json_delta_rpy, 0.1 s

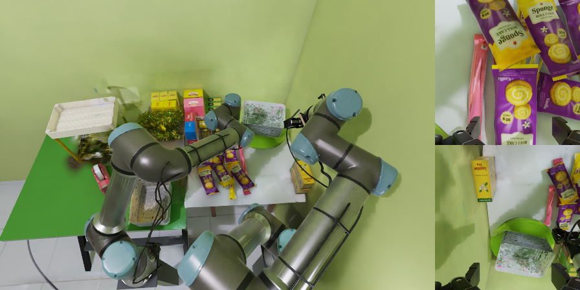R 372 -371 440, 49 -3 -87, 2 100 -3, 87. L 537 -135 76, -16 3 -99, -7 100 4, 88. Camera -135 -48 1098, 56 -1 -83, -6 -100 -2

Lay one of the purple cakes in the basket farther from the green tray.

{"left": {"position": {"x": -0.4, "y": 0.1, "z": -4.7}}}
